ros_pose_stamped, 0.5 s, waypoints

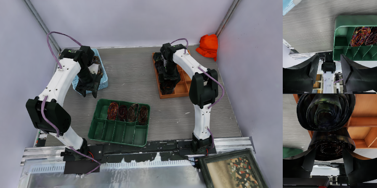R 363 -185 80, -3 0 -100, 5 -100 -1, 67. L 265 251 173, -2 0 -100, -18 -98 0, 52. Camera -104 8 873, 46 -3 -89, -5 -100 1
right_pose: {position: {x: 0.3626, y: -0.1846, z: 0.0800}, orientation: {x: -1.000, y: -0.027, z: 0.013, w: 0.003}}
right_gripper: {position: 0.0668}
left_pose: {position: {x: 0.2653, y: 0.2514, z: 0.1734}, orientation: {x: -0.996, y: 0.092, z: 0.010, w: 0.001}}
left_gripper: {position: 0.0517}

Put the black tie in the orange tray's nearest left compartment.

right_pose: {position: {x: 0.3618, y: -0.1854, z: 0.0600}, orientation: {x: -0.999, y: -0.032, z: 0.008, w: 0.002}}
right_gripper: {position: 0.0537}
left_pose: {position: {x: 0.2655, y: 0.2513, z: 0.1736}, orientation: {x: -0.996, y: 0.091, z: 0.009, w: -0.001}}
left_gripper: {position: 0.0524}
